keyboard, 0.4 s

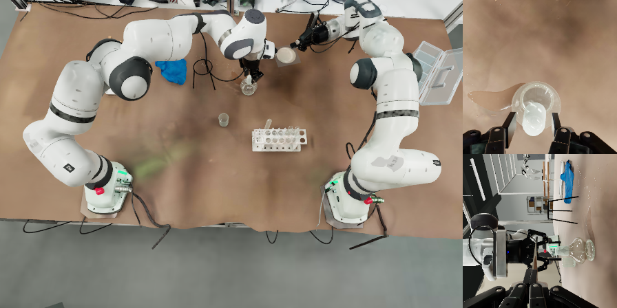R 300 917 836, -90 0 -44, 0 100 -1, 3. L 102 976 703, 4 100 4, 64 0 -77, 46. Camera 1080, 2 95 32, 100 -2 0

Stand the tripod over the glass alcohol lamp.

R> x3 L> a19 r62 w6 z5
